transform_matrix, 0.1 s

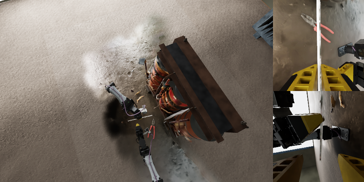R 35 22 209, 15 96 -24, -6 -23 -97, 58. L 96 81 195, 27 -60 -76, -13 -80 58, 5. Camera 12 18 1395, 13 26 -96, 91 -42 1
right matrix: 0.986 -0.060 0.153 0.035 -0.163 -0.231 0.959 0.022 -0.022 -0.971 -0.238 0.209; gripper: 0.058
left matrix: 0.955 -0.135 0.265 0.096 0.053 -0.800 -0.597 0.081 0.293 0.584 -0.757 0.195; gripper: 0.005

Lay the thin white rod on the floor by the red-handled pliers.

right matrix: 0.984 -0.055 0.167 0.037 -0.175 -0.200 0.964 0.023 -0.020 -0.978 -0.206 0.218; gripper: 0.056
left matrix: 0.946 -0.151 0.287 0.098 0.078 -0.753 -0.653 0.076 0.315 0.640 -0.701 0.211; gripper: 0.000
